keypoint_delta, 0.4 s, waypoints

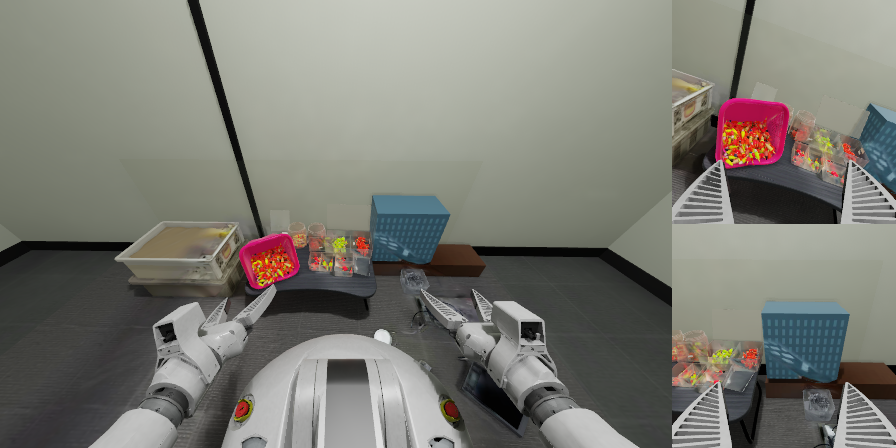R 288 439 294, 1 36 93, 100 0 -1, 119. L -221 443 292, 4 37 93, 95 -31 9, 119. Base. Camera 745, 0 59 81, 100 0 0

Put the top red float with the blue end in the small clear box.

R500500500505501500496501500 L500500500 B519492500
